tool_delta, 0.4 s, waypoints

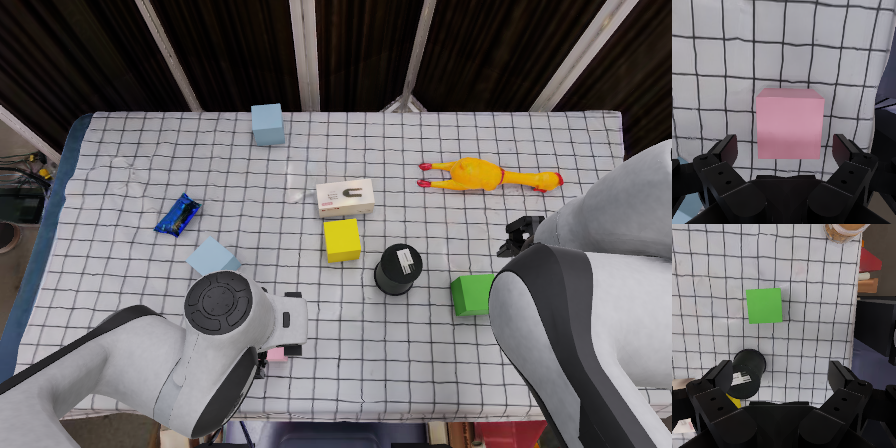R 257 552 129, -2 100 0, 0 0 -100, 85. L -125 736 76, -3 100 0, 4 0 -100, 85. Camera 838, 1 93 37, 100 -1 0

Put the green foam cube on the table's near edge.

R543463666500501494500 L401369482499502445499
